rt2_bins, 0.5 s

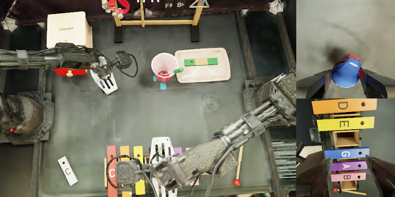R -217 -9 225, 0 18 -98, 100 0 0, 59. L 106 163 34, 0 -1 -100, -88 -47 1, 43. Camera -201 6 854, 28 0 -96, -6 -100 -1

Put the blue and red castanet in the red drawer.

0 128 128 128 128 128 128 0 146 151 187 96 124 188 255
